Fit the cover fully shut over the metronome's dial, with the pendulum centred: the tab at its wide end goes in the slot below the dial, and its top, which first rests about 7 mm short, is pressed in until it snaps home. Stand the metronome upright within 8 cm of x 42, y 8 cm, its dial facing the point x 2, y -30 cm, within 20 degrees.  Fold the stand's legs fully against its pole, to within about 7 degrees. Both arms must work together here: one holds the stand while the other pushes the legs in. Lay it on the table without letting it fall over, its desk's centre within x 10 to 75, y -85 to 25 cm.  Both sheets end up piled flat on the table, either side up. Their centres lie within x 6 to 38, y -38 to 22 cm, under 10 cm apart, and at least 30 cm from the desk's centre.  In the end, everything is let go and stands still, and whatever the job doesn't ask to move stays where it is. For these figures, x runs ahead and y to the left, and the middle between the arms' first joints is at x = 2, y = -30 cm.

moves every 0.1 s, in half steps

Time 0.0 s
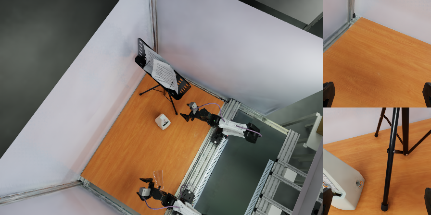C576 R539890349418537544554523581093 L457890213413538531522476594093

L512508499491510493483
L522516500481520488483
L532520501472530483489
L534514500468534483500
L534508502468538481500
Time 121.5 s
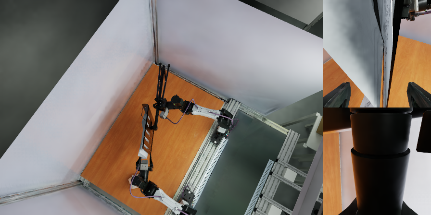C576 R483866347404529502472407523017 L470862264507525597600493494048

L502498500500502502460
L502496500500502500464
L502496500500502500471
L502496500500502500492
hold
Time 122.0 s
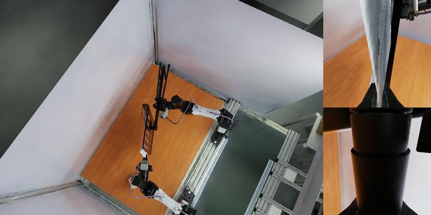C576 R483866347404529502472407523017 L471862264508525597600493494004

L500496500
L500496500
L500496500
L500496500
L500496500
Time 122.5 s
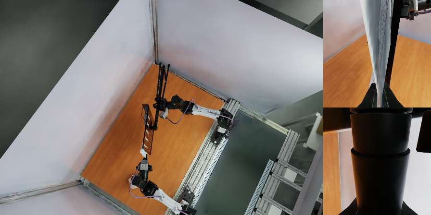C576 R483866347404529502473407523017 L471862264508525596600493494004

hold
hold
L497492472
L496486446
L498480424
L497474410
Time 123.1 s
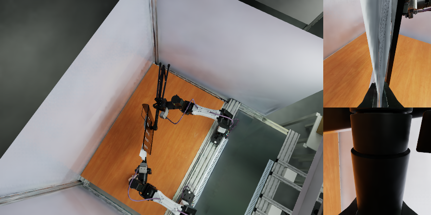C576 R483865347404528502473407523017 L469862258508525596599491494004

L504466407
L513464408
L515470410
L519474410
L521480411
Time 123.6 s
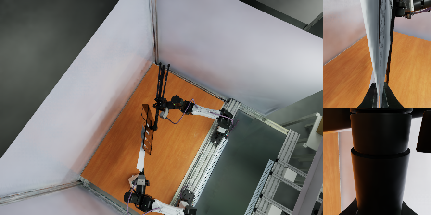C576 R483865347404528502473407523017 L466855241505525597600496495004

L523488415501506494497
L554510436498504482497
L586524455497502472497
R502490502486502503490 L614528478496502464497
R505476506474502505490 L621528487494498460497
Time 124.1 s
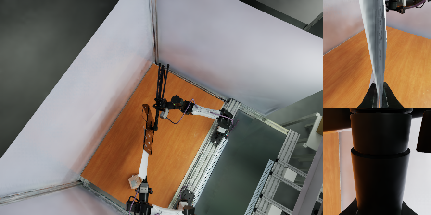C576 R483865346404528499472407523017 L473856231506527596600492496004

R507462509458506506490 L602528493493496452497
R508448523446514508490 L582536497492492439497
R510436541441524510490 L561544502491492429497
R511430551439528510490 L553552503490492421497
R511432549437526511490 L551550505490492421497
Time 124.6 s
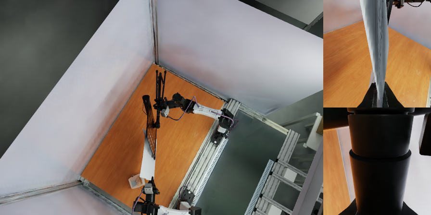C576 R484858345403524491475416548017 L481860229507529595596471502004

R511434543437524511490 L553548505490492421497
R510438539437522511490 L555548504490492419497
R511442531439518508490 L551542503490490423497
R511442525439514510490 L546540499491488429497
R510440519441512510490 L542540498491488431497
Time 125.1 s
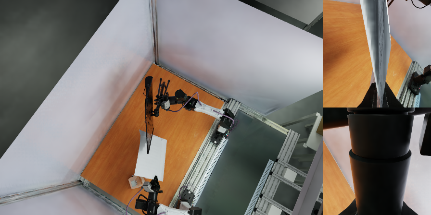C576 R485849351402517496486437577017 L487868230514530594576436509004

R512440517441510510490 L540540498489488433497
R512438515441508512490 L536540500489490433497
R514436515441508512490 L538540500489490433497
R514438515441508512490 L538542500489488433497
R514436515441508512490 L538544500489488431497
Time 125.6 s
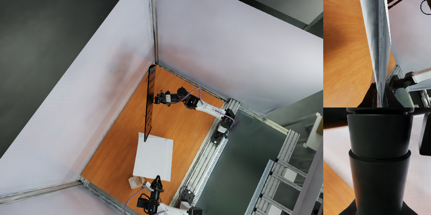C576 R486840353401510497494467594017 L491874230518530594550415517004

R514436517443508512490 L536544500491488433497
R514436517443508512490 L534542500492490439497
R514438519443508512490 L532544501492490443497
R514454515459506508490 L532550501495494448497
R511472511474506505490 L530558501495496452497
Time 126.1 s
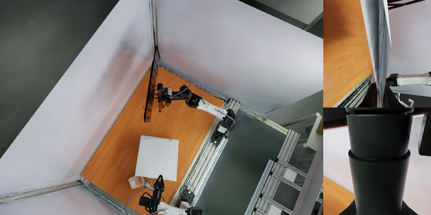C576 R487830355400503499499497600017 L495882230522529593520405525004

R509486509488504503490 L528568501498498460497
R505492508496504500490 L528576501500500466497
R505496508 L528582501503504476497
R505496508 L526584501504506483497
R505496508 L526588501507508491497
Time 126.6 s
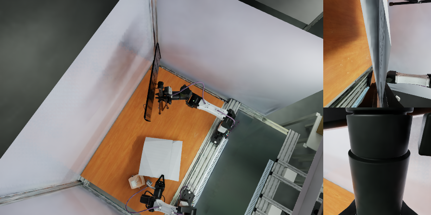C576 R487830355400503499499501600017 L498898230528528592505404528004

R505496508 L526588501510510497497
R505496506 L522560500510508501497
R502498504 L522552500510506501497
L522544500510506503497
L526548499508506499497
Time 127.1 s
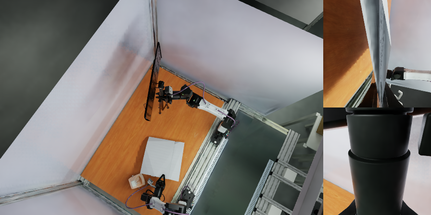C576 R488829356400502500500501600017 L500910230533526591506403525004

L524536500506504497497
L524528500506502497497
L524524500506502497497
L524526500505502493497
L526524499505502493497
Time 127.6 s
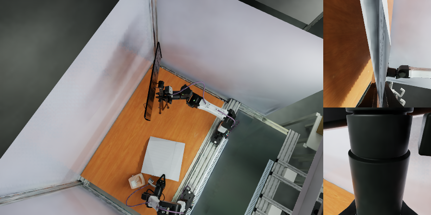C576 R488829356400503500500501600017 L501917230534525590508403524004

L524520500505502493497
L526518499503502494497
L526520499501502494497
L526520499502504496497
L526516497
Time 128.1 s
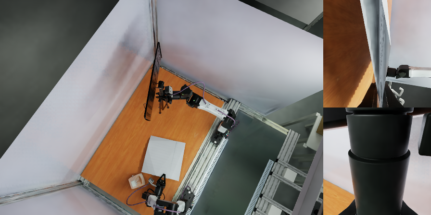C576 R488829356400503500500501600017 L501920230535522591507403521004

L524512496
L524508496
L522506496
L522506496498502496497
L522506496498502496497
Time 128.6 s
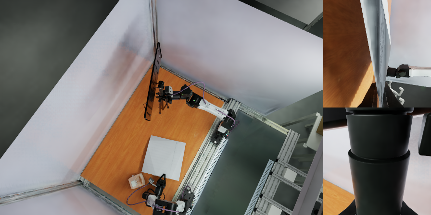C576 R488829356400503500500501600017 L502920230535521591507402520004

L522506496497502494497
L516504496
L508502497
L506502497
L506502497
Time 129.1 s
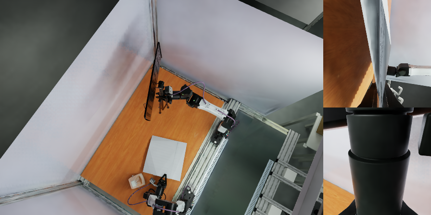C576 R488829356400503500500501600017 L503921230536521591506402520004

L506502497
L504502500
hold
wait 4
R497518494488510497490 L500512498483500506527
R495534488477522492490 L500524498469500511527
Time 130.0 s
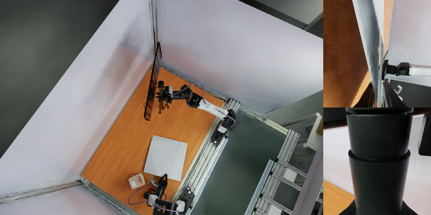C576 R488829356400503502503502600017 L506922229538525589505403525019

R494552485469534487490 L496532498460500518522
R496570478460538484490 L480532502456498525500
R498586482456542478490 L472532497460494522500
R499596494453546477490 L471532491462492518500
R502602502453548475490 L468520479473490513500
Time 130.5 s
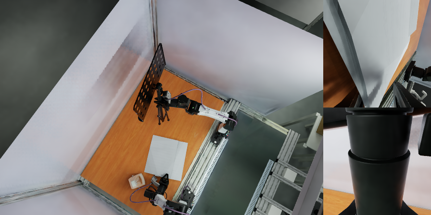C576 R486835349403511520521519596017 L506928228535552578516415550030

R506604503453550477490 L467512469481492510500
R508602499455550477490 L468498459493492509500
R508602497455550477490 L465486451499492508500
R508600497460546478490 L468452459505494512500
R506596499461542478490 L477424468507496513500
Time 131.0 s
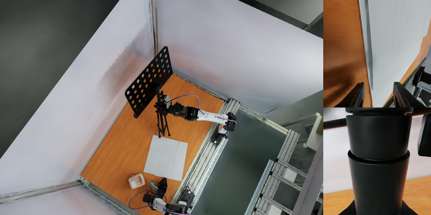C576 R487845345411527537545538581017 L502929220530559575516420557030

R503588506466540479490 L488408477510498515500
R499586506470538481490 L492394481510496517500
R498586502472536481490 L496392482510496515500
R500590498472536479490 L498390482509494511500
R500578502478528480490 L499416488509496507500
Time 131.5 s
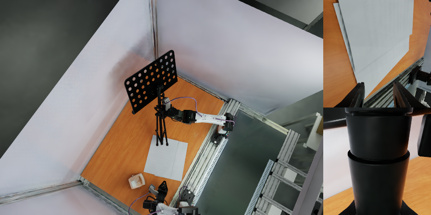C576 R487852343420539545559548565017 L501913215523560577523420556030

R502580502478528480490 L499414486509496507500
R506584501480530480490 L501410486509494507500
R506588499478534478490 L498394482509492511500
R504582500482528478490 L497412488509494513500
R508592497477530474490 L501442494509498507500
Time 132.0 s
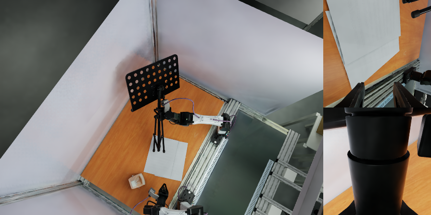C576 R486857340426547548567554550017 L501899212518560578525421556030

R514604499473536471490 L502468500508498501500
R516614500468544467490 L496478500506498501500
R518626498464546466490 L490480501506496503500
R524634501464548462490 L488480501507496505500
R533638507464548460490 L488482501507496505500
